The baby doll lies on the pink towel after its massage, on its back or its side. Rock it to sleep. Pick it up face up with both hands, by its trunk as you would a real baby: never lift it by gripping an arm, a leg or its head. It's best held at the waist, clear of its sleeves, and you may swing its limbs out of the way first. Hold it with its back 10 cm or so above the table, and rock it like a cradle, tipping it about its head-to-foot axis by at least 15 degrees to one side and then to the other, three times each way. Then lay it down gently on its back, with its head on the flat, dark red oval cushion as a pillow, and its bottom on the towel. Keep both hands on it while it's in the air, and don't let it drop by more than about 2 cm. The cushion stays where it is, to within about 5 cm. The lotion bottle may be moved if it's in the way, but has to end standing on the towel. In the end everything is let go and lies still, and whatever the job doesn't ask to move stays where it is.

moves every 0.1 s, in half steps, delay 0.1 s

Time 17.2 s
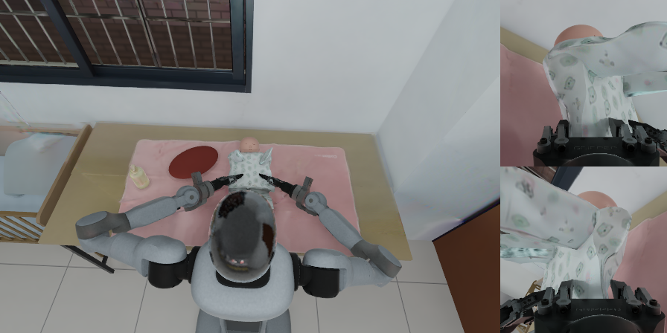C555 R519780433422517560545582535051e622750312 L493778433570537561566433465053e368725336

R486518495499488529490 L506488492501494529490
R486516495500490525490 L508492492502494524490
R486512495500492516490 L507494494501496514490
R486508495500494510490 L505498495500498508490
R488506495499496504490 L503502497
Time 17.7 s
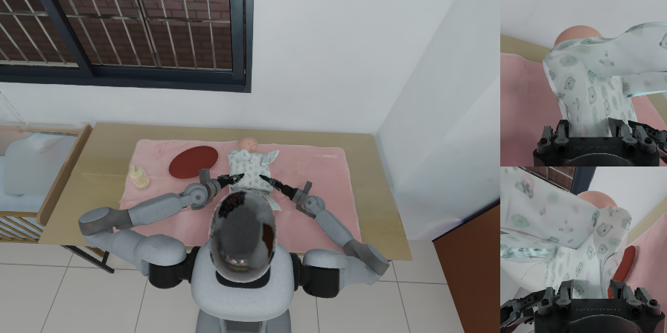C555 R518783433416499555524589538051e616756314 L493775432557549565580449468052e369724340

R490504492 L503504497
R490504492 L503504497
R490504492 L503504497
R490504492 L503504497
R490504492 L503504497
R490504492 L503504497
R490504492 L503504497
R490504492 L503504497
R490504492 L503504497
R490504492 L503504497
R490504492 L503504497
R490504492 L503504497
R490502492499498496490 L503506497497500497490
R490502492498498492490 L503508497499502494490
R491498490499500486490 L501510498499504486490
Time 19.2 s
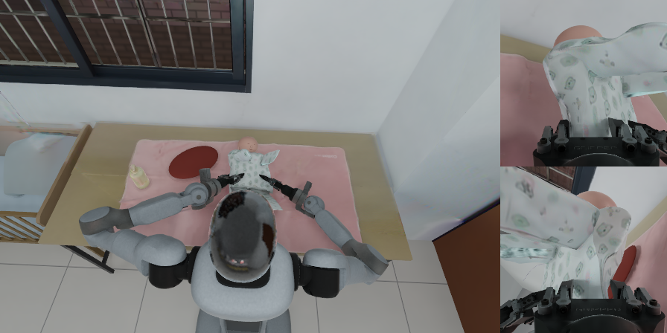C555 R518783433416499555524590537051e616756314 L493775432557550565580449468052e370724340

R493494487499502480490 L501512498497506480490
R493490487499506471490 L502516500495510472490
R494488485498506467490 L504518499496512468490
R492486483497506464490 L504520501497512464490
R492486483497508462490 L506522501497512460490
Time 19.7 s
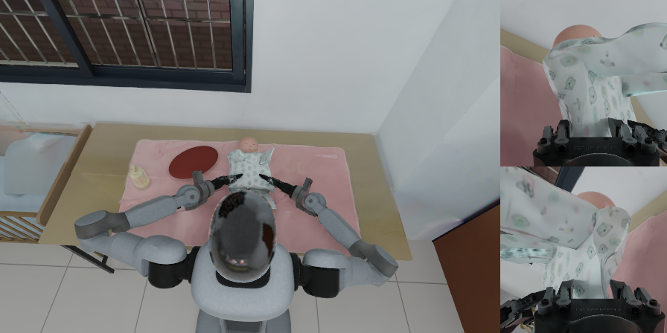C555 R519781433422519560546582534050e622751312 L492778433571536560565433464051e368725335

R490484484497508460490 L507522502497512460490
R488484482497508460490 L509520502497512460490
R488482484499506463490e498498517 L511516502497512462490e527558502
R486486485498506466490 L512516499498512466490e532560503
R485488487497504472490 L511512502497510470490
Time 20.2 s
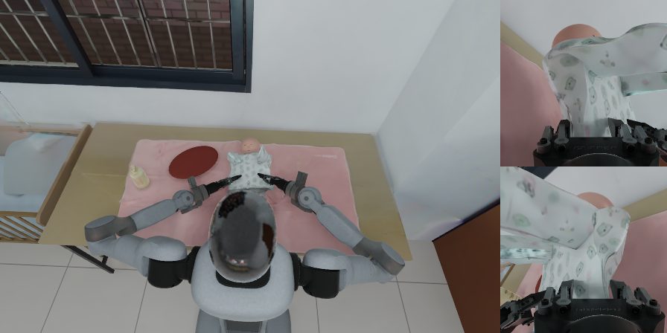C555 R519777432440545566575562525050e624746314 L493783434585510552534414461051e372734335

R483488488499502478490 L511506502498508474490
R485498489499502486490 L508506500498506484490
R483500490498500492490 L506504501500504490490
R485504489498496499490e507484513 L506500499500502498490
R487508491499494504490e514478505 L505498497499500504490
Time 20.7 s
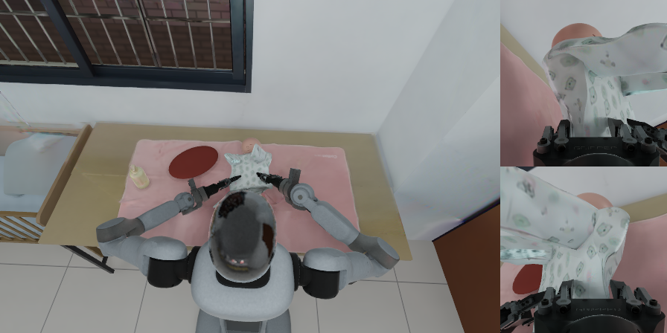C555 R519775431451554569584549521050e622747319 L494785434588497548518410461050e376741337

R491512490499492515490 L505494495501496512490
R492514492499492521490 L505490495501494520490
R492518492499490529490 L504486493500494527490
R492518492500486533490 L504482491503492530490
R491522490501486537490 L505482488502492534490
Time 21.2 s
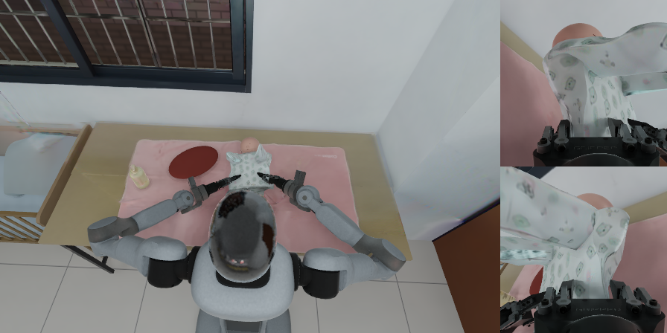C555 R519777432439544567574562526049e625744315 L493783434584511552535415461050e372735335

R490522492501486539490 L505480488501490539490
R488522493502484541490 L507478488501490539490e487478491
R486520493502484541490 L505478488503490538490e495490497
R482520492501486537490 L505482488502490534490
R480518493500486535490 L506484490502492533490
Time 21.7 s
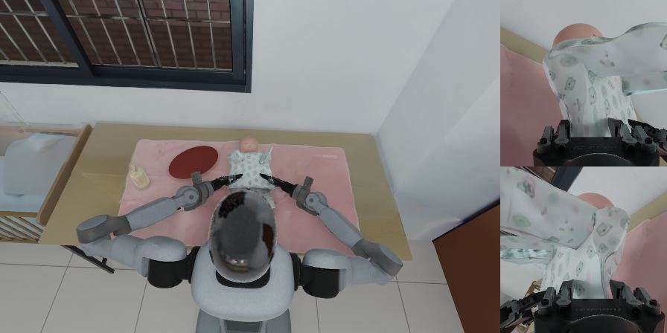C555 R520781433422518560545582535049e623749312 L493778433570537561566433465050e368728333

R482516492499488531490e463544509 L508488492501494529490
R481514490500490527490e463540509 L508490492502494524490
R481510490500492518490 L506494492500496516490
R483508490498492511490 L507498494500498508490
R485504489499494502490 L505504497498500500490
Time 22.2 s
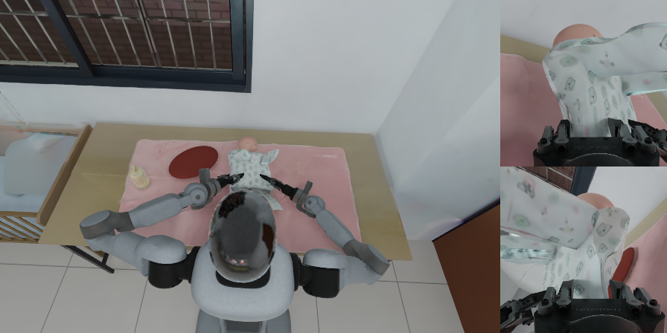C555 R519783434417499555524589538049e617756314 L493775432557550565580450468050e370728337

R485500489499498496490 L503506497499502494490
R487496487499500486490 L502510500498504484490
R488492484499502480490 L504512499497506478490
R490488482498504474490 L504516499495510472490
R488486482496504468490 L504516499496510468490
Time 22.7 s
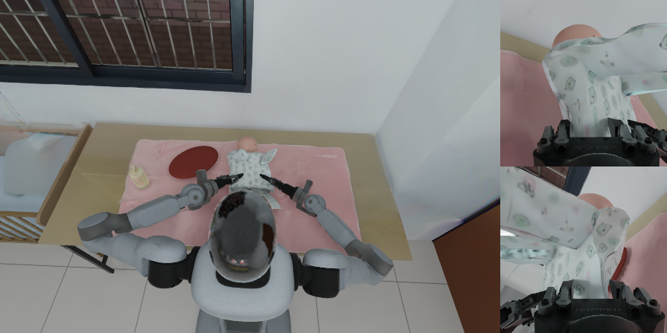C555 R519783434419509558535587536048e619753313 L493777433564544563574441467050e369728335

R487484480497506464490 L504518501497512464490
R487482480499506461490 L506518501497512460490e508534484
R485482479497506462490 L508520500497512460490e516546490
R485482481497506462490e504492507 L511518502496512458490
R483482481497506464490e497500515 L513514501497512462490
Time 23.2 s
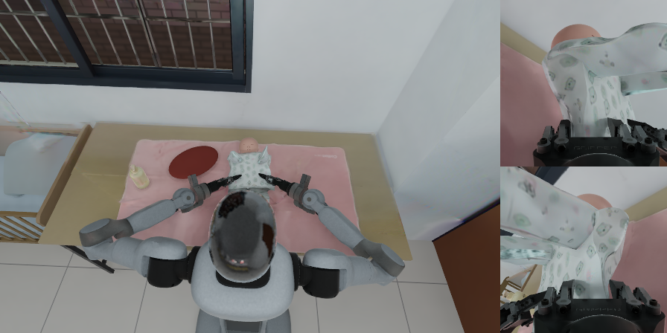C555 R520779433433536565565571528048e624747312 L492782434580521556547420462050e370733331

R479484482498506466490 L513514501497512464490
R480488484497504472490 L513510501499510469490
R480496484497502478490 L512512499498508474490
R480500484497500486490 L512508497498506482490
R480502484498498490490e499490523 L509504496497506488490
